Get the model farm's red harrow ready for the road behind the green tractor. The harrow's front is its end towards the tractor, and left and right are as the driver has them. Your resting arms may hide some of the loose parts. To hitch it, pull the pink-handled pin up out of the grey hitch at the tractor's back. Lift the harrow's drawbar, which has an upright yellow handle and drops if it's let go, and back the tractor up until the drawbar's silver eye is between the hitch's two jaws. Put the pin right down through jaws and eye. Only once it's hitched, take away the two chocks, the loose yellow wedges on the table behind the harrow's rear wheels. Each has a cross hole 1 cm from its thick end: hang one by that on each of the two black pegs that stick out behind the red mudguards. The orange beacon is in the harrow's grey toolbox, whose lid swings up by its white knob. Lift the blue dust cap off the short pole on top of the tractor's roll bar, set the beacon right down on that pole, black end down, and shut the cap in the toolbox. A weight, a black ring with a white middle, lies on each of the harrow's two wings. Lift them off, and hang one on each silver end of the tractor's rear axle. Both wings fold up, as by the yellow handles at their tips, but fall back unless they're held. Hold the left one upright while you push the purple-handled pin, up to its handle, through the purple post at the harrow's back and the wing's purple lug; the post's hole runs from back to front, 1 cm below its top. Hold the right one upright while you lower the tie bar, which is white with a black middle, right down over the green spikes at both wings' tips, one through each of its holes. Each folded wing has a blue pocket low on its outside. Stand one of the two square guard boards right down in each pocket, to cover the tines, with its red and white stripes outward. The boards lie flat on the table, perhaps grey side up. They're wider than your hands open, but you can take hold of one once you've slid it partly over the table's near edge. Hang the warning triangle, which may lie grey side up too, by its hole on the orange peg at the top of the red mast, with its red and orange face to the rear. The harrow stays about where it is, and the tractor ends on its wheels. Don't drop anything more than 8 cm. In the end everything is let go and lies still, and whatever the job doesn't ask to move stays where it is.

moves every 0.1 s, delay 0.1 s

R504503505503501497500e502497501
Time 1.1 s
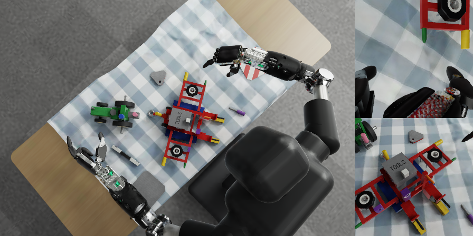C584 R536755325465590475408471526097e627726307 L413730257487492599413452485096e481730177

R517511519510505490500e507487504
R534517537519510481500e513475507
R551517552528514475500e517466507
R562509560533515473500e518460506
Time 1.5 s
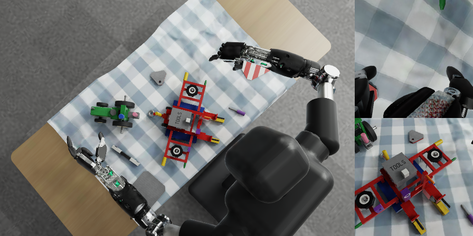C584 R546760337482598498406483531097e630719309 L413730257487492599413452485096e481730177

R567498561533513474500e517458504
R564488555531511477500e514461501
R553483542526508481500e511468499
R533487525516504488500e506479499
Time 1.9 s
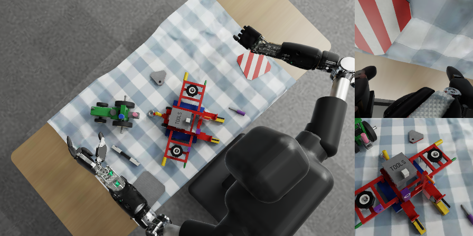C584 R572758360519588543410498544097e636704310 L413730257487492599413452485096e481730177

R514495509506502495500e502491499
R503499502
hold
hold
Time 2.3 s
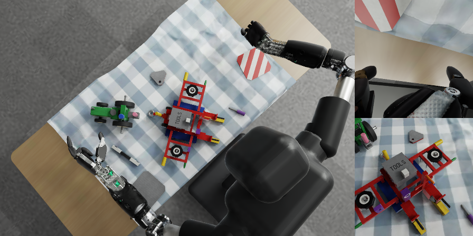C584 R577755364526582550411500546097e637700310 L413730257487492599413452485096e481730177

hold
L501500499499500501500e500499499
L502501498495501504500e499498495
L504504494489503508500e498495489
L507506491484505512500e497493484
L509509488479505516500e497491479
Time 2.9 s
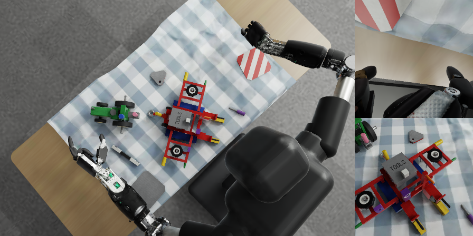C584 R577755364526582551411500546097e637700310 L414731256491502600417444493096e481729174

L511513485475506518500e497488476
L513517482471508519500e497485473
L514520478469508521500e497482472
L514523473467509522500e498479471
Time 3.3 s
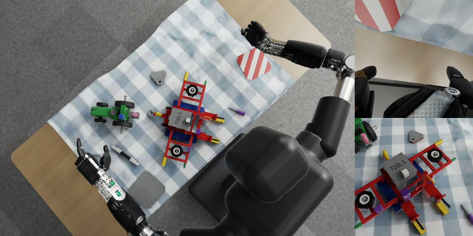C584 R577755364526582551411500546097e637700310 L419737250495537593436427526096e479723164

L514526469465510522500e499476471
L513526466465510522500e500474473
L513526463465510522500e501473475
L513524460466511521500e501472477
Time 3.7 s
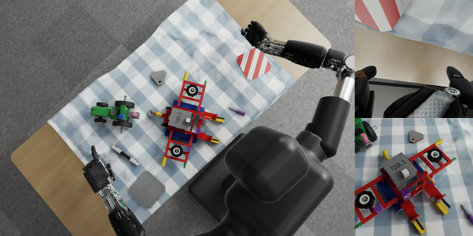C584 R577755364526582551411500546097e637700310 L425747237488575564467436569096e479714154

L513521460467511519500e502471480
L512518461469511518500e502472483
L511514464473511517500e502473486
L510511467476510515500e502475489
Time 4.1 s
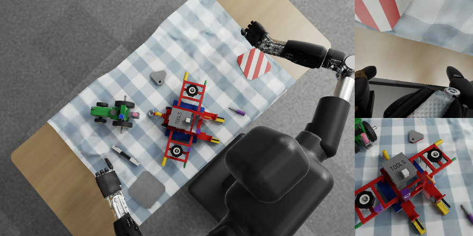C584 R577755364526582551411500546097e637700310 L430755221471591528495469595096e480703146

L509509471480509512500e502478492
L507506477484508509500e502482494
L505504483488506506500e501487496
L504502490493503504500e501492498
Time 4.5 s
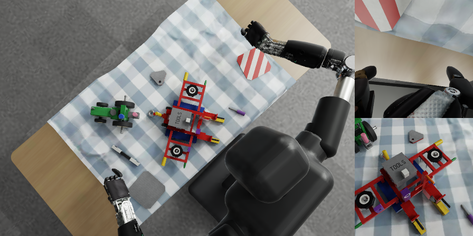C584 R577755364526582551411500546097e637700310 L433758211458590508510496599096e480695143

L502501495497501501500e501497499
hold
hold
hold
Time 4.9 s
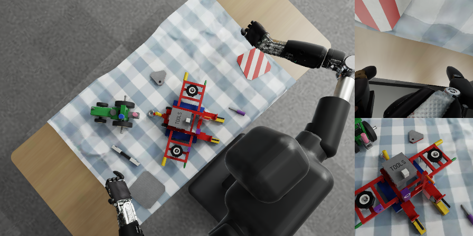C584 R577755364526582551411500546097e637700310 L434759209456590505512500599096e481693142

hold
R500502494500500500488 L506501499500500500491
R500504489500500500488 L512502498500500500491
R501506486500499500494 L514502498
R501505486 L514503497
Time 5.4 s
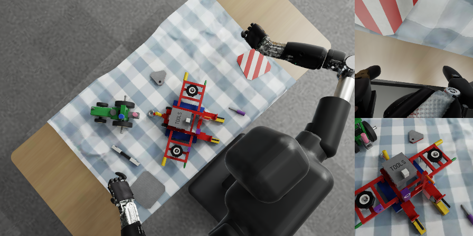C584 R577756362526582551411500546087e638699310 L437759209456590505512500599089e481692141

R500505485 L514502497
R500504489 L511502498
R501505489499500500487 L510502498500500500491
R501505487500500500487 L512502498500500500491
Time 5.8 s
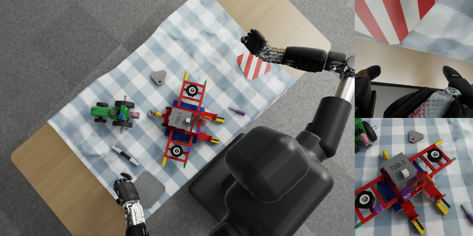C584 R577758357526582551411499546084e639698309 L441760208456590505512500599086e482690140

R500506486500500500494 L514503497
R500506486 L515503497
R500506485e499495501 L515502497
R501506485e499494501 L514502498
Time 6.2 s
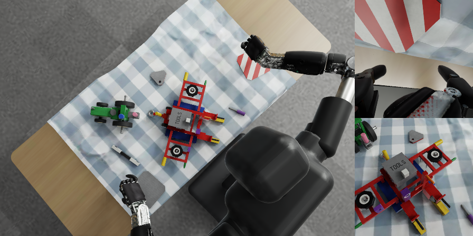C584 R578760351526582551411499546074e639698309 L447761207456590505512500599080e482689140

R500503491 L509502498
R499504492499499500491 L509502498500501500490
R500506491499499500491 L512502498500501501490
R500509489 L515503498
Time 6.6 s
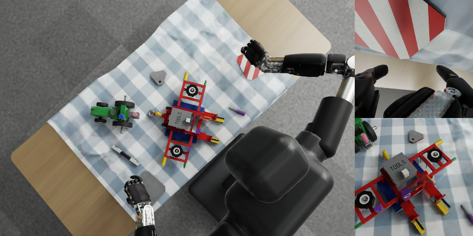C584 R578762348526582551411499546067e639697309 L451761207456590506512500599073e483688139

R500509489 L515503498
R500509489 L515503497
R500508489 L514503497
R499506492 L508502498
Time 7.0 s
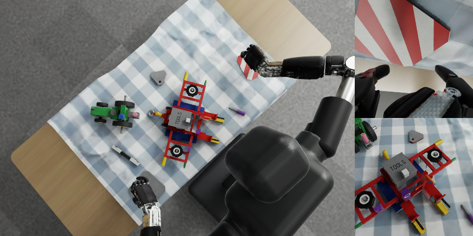C584 R578764344526582551411499546065e639698309 L457762206455589506513500599070e483687139

R499505496 L507503499500500499495
R500505498 L508504499500500500495
R500505499 L509506499
R500505499 L509506499
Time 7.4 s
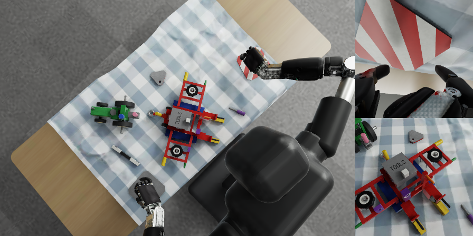C584 R578766343526582551411500546065e639699309 L460764205455589505513500599066e484688138

R500504499 L508505499
R500504499 L507504500
R499504499 L507504500
R499503499 L505503500
